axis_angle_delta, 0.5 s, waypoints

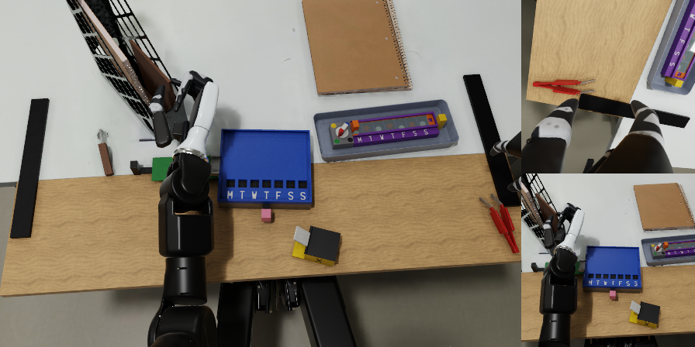R 484 -366 134, 15 5 -99, 92 36 15, 54, tips 11 31 210, 16 100 204, -3 54 137, -25 64 135, -47 75 135. L 647 219 154, 75 65 -14, 65 -76 -1, 12, tips 9 60 193, 17 126 184, 25 88 133, 47 95 126, 69 106 120. Camera 119 51 891, 42 0 -91, -1 -100 0

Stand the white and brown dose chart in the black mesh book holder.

right position: 0.0 0.0 0.0; rotation: -0.10 -0.47 -0.87 0.1; gripper: 5.9; thumb: 0.0 0.1 0.0; index: 0.0 0.0 0.0
left position: -2.5 -1.8 0.8; rotation: 0.89 -0.45 -0.05 2.4; gripper: 1.9; thumb: 0.0 0.0 0.0; index: 0.0 0.0 0.0; ring: 0.0 0.0 0.0
